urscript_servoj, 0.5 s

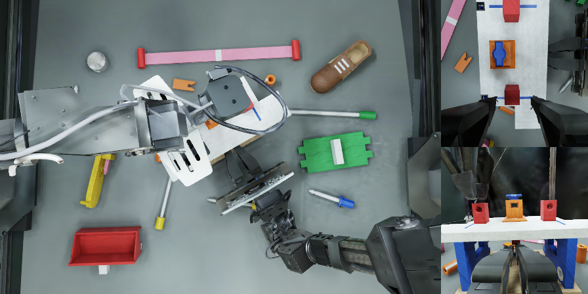R joints 18 45 24 77 -94 -18, 75 -16 68, 86 50 12, 51 -86 -4, 0. L joints 10 8 6 3 65 -21, 80 55 149, 7 -16 -99, -87 -49 1, 39. Camera 24 -4 714, 7 0 -100, 0 -100 -1
servoj([0.3076, 0.7805, 0.4248, 1.3360, -1.6353, -0.3129]) # right
rq_move(255) # right
servoj([0.1819, 0.1417, 0.1132, 0.0479, 1.1429, -0.3642]) # left
rq_move(97) # left

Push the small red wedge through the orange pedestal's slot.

servoj([0.1891, 0.1967, 0.1716, 0.0538, 1.0481, -0.3725]) # left
rq_move(93) # left
